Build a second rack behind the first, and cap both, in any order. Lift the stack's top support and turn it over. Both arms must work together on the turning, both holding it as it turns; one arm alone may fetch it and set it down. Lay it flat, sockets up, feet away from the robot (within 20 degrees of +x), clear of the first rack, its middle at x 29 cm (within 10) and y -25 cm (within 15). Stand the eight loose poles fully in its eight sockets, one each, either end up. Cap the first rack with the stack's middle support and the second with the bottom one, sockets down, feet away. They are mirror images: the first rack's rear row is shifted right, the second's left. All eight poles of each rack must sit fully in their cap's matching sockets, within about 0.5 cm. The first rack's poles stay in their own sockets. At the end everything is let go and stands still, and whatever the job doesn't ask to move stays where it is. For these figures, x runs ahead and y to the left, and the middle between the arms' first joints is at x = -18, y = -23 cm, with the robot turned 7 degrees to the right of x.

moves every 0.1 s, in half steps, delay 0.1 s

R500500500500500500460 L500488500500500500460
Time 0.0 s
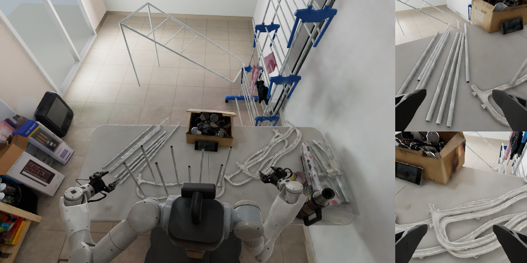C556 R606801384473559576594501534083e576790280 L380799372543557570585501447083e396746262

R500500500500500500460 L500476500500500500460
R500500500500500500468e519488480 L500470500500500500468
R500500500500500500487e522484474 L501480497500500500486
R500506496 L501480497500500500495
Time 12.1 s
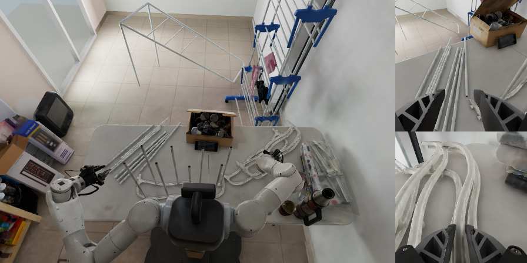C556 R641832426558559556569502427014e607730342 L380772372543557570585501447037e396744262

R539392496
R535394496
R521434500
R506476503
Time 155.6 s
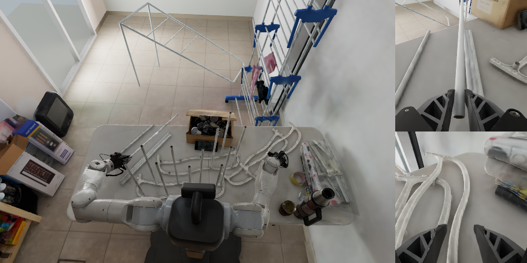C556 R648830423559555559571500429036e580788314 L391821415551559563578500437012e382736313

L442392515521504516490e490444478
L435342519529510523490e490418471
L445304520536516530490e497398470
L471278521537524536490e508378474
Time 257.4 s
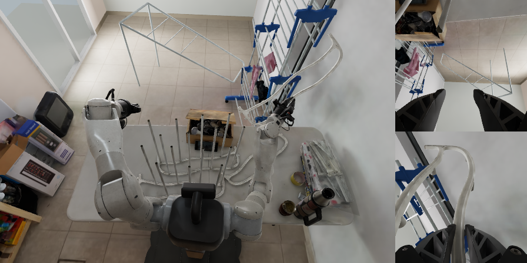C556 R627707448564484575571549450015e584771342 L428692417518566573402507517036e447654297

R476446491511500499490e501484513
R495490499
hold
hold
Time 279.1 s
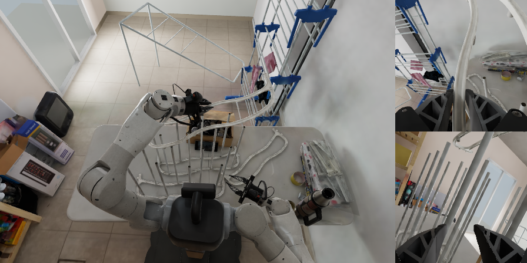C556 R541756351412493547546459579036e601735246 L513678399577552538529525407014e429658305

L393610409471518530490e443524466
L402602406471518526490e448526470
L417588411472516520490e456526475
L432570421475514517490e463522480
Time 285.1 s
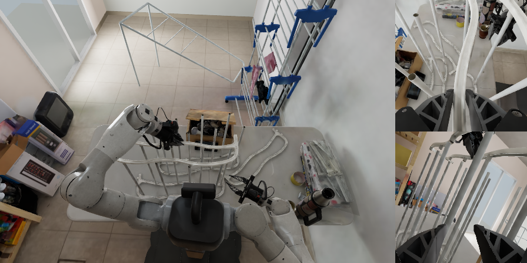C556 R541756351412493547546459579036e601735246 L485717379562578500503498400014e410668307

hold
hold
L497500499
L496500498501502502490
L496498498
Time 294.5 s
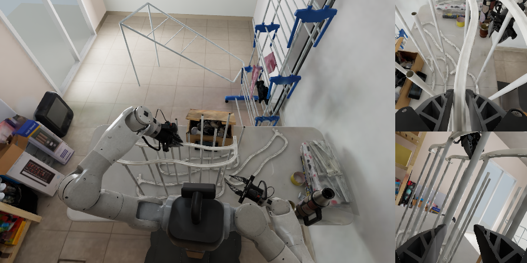C556 R541756351412493547546459579036e601735246 L484718378563578502502500400014e407670306

L500504500
hold
hold
L501500502502502499490
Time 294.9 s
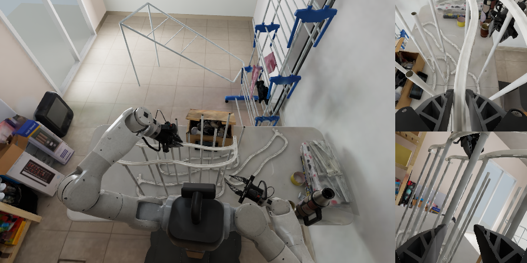C556 R541756351412493547546459579036e601735246 L484718378563578503503502400014e407670306

L502502503
L503502505
L503500505
L502498503
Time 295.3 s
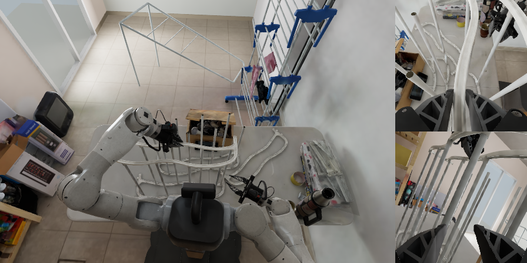C556 R541756351412493547546459579036e601735246 L484718379563578503502502400014e407670307

hold
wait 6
L500502500499502498490
hold
L500504500
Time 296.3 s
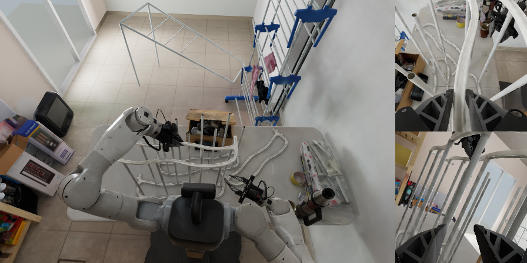C556 R541756351412493547546459579036e601735246 L484718379563577502501502400014e407670307

L500504500499500498490
L500504500
L499506498498500497490
L499506498
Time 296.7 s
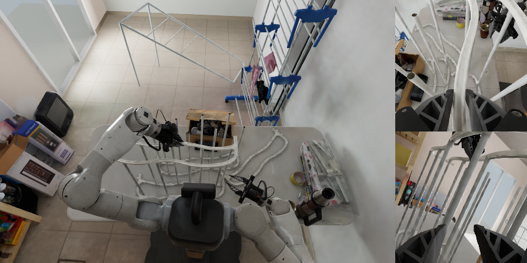C556 R541756351412493547546459579036e601735246 L484719379564577502501502400014e407670307

L499506498
L500504500
L500504500498500497490
L500504500
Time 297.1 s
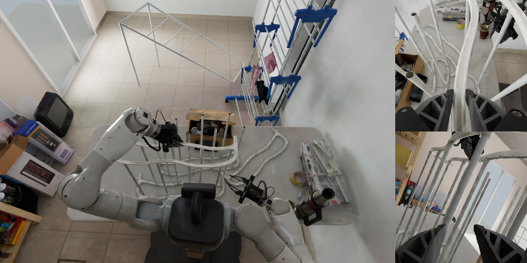C556 R541756351412493547546459579036e601735246 L484719379565576502501501400014e406671307

L497504499
L497502499500498500490
hold
hold
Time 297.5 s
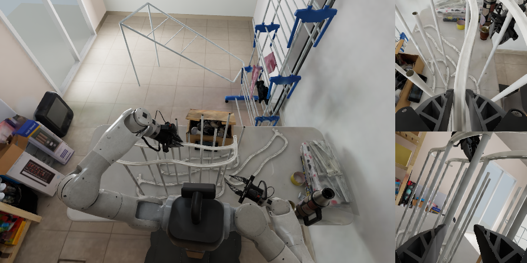C556 R541756351412493547546459579036e601735246 L484720379565576502502501400014e405671307

L498500501500498500490
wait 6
L500504500
L500506500
L500506500
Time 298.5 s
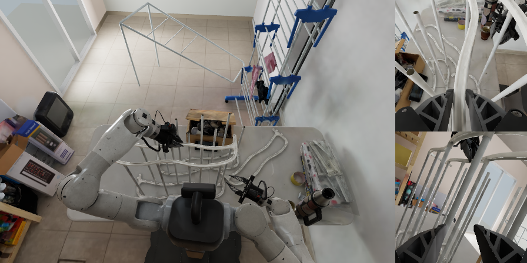C556 R541756351412493547546459579036e601735246 L484720379565576503503501400014e405671307

L500506500
L500508500
L500500500
hold
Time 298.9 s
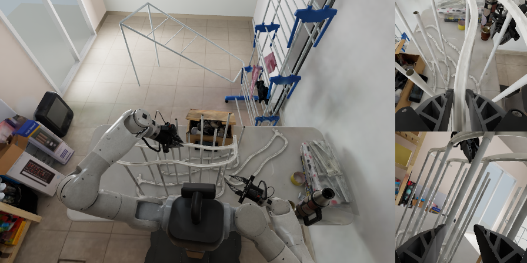C556 R541756351412493547546459579036e601735246 L484720379566575503503501400014e405672307

hold
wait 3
L500502500500500500522
L500502500502500499522
L500500500502500499517
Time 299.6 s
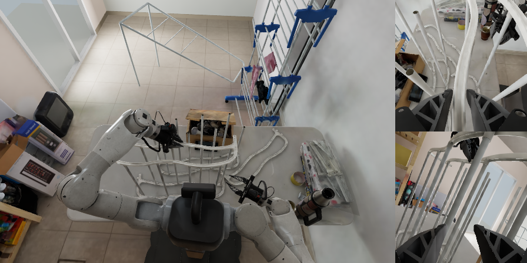C556 R541756351412493547546459579036e601735246 L484720379565576503503501400025e405672307

hold
hold
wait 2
L496480500
L488462500
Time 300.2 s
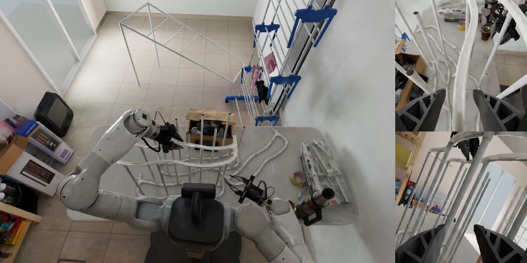C556 R541756351412493547546459579036e601735246 L484720379566575503503501400035e405672306

L473446497
L462440490
L475462496
L492486502
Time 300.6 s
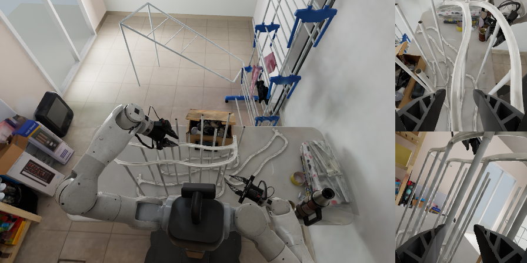C556 R541756351412493547546459579036e601735246 L478710377565576503503502400035e405672304

hold
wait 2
R505504509498504501500e497506499
R524516530497520502500e482522489
R552534558492540502500e462542478
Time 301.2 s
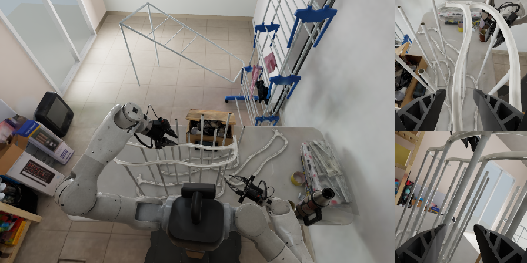C556 R542757353414493550548460578036e599736245 L478709378566575503503502400035e405672303

R575548579489556504500e443564473
R593558590488568507500e429584476
R603566591490574510500e414598487
R602570587492576514500e407608503
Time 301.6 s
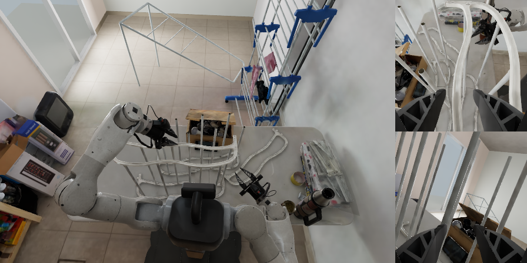C556 R560769369444498583579467553036e587750241 L478709378566575503503502400035e405672303

R594570580491574517500e403608519
R573566571492568518500e403602535
R549554562494558517500e410588544
R527540551495544515500e423570546
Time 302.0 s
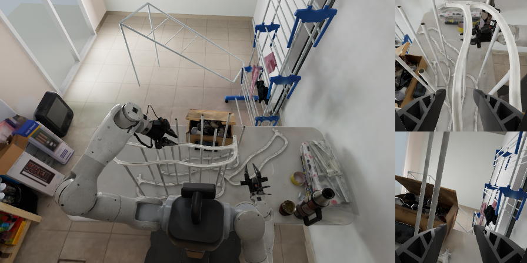C556 R579785385494502600598479506036e568770244 L478709378566575503503502400035e405672303

R514524540497532511500e440550541
R505510525500518507500e465530527
R497502511502506503500e486512512
hold
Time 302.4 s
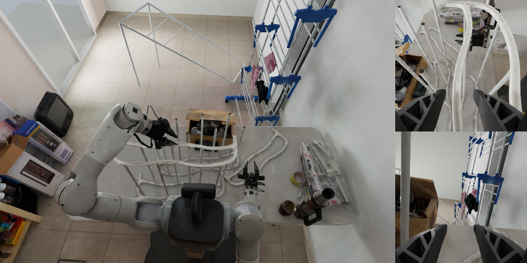C556 R582789391514504599598485487036e557779251 L478709378566575503503502400035e405672303

hold
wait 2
R511512507498504504500e502506508
R541542523493516511500e511522531
R573578543485528522500e520540560
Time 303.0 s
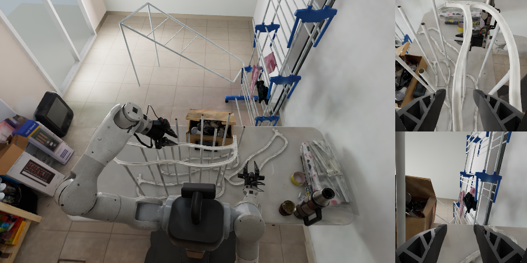C556 R584792393518506598598487483036e558781254 L478709378566575503503502400035e405672303

R591608559478538531500e529552587
R598624566471542530500e535552609
R592626565466540529500e537544622
R580610556464536525500e535532621
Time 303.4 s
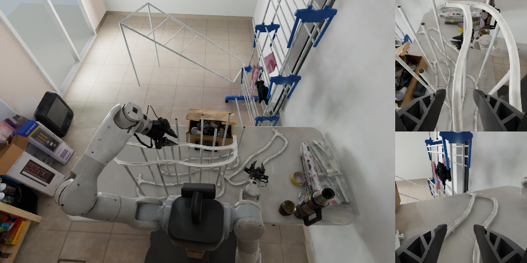C556 R604816403541530586590502457036e563790271 L478709378566575503503502400035e405672303

R567586545464530518500e531520611
R549558534472522511500e526508589
R528530521485512506500e517502555
R509510508495504503500e507500521
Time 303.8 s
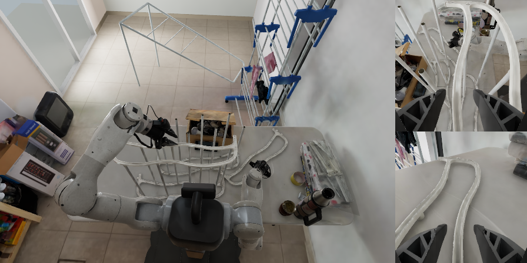C556 R616832410551554567579500439036e569794290 L478709378566575503503502400035e405672303

hold
hold
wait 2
R498512501
R496524500
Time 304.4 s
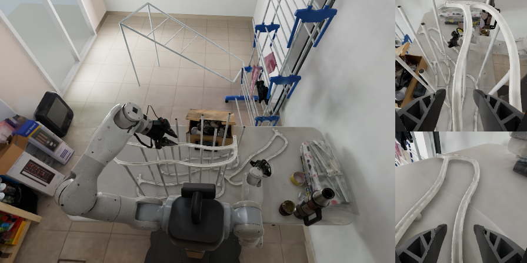C556 R617834411552555566579500438036e570794292 L478709378566575503503502400035e405672303

R495520499
R493520500501498502500
R494524501
R495522496
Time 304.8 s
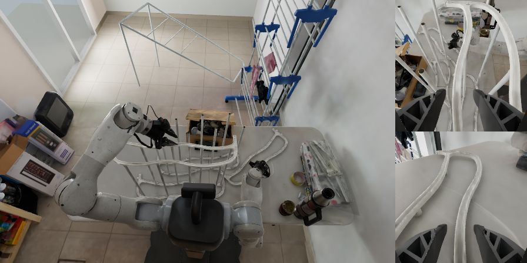C556 R616837411551555566579501438036e569794292 L478709378566575503503502400035e405672303

R496516498
R497516499
R499520498
R498518501
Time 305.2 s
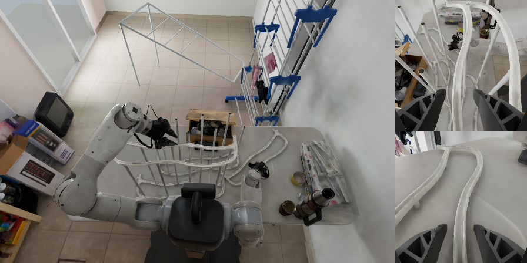C556 R616841411551555566579501439036e569794292 L478709378566575503503502400035e405672303

R498510501
R498504501
R498500501500500500464
R498500501500500500464
